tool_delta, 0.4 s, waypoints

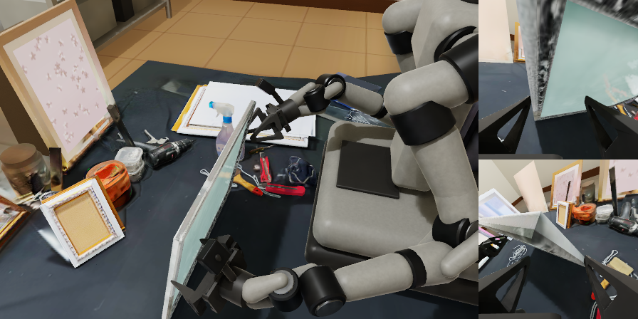R 28 544 756, -86 38 -35, -20 39 90, 90. L -92 593 402, -82 18 55, 51 -21 83, 90. Camera 814, 0 64 77, 100 0 0

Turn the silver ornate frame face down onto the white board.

R505465500512496506499 L510528511490497498499
